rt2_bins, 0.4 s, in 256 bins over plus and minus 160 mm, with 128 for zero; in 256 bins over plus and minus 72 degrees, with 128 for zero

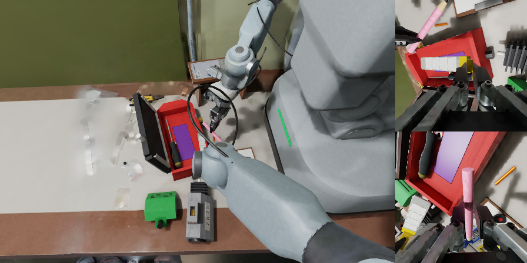R 288 -57 145, 29 29 -91, -67 -61 -41, 14. L 327 90 182, 3 -47 -88, 13 88 -47, 8. Camera 379 439 911, -3 -54 -84, -100 8 -1

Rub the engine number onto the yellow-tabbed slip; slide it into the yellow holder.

0 131 178 149 118 82 173 255 111 216 111 130 104 119 255
